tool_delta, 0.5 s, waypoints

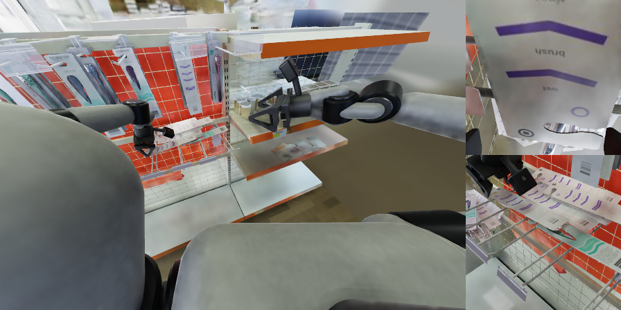R 71 200 372, -88 31 36, 38 0 92, 89. L -372 415 434, -28 96 -3, 38 9 -92, 62. Base. Camera 1222, 0 72 69, 100 0 0

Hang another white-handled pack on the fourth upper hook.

R500500500501501499500 L499504505496499499501 B500500500
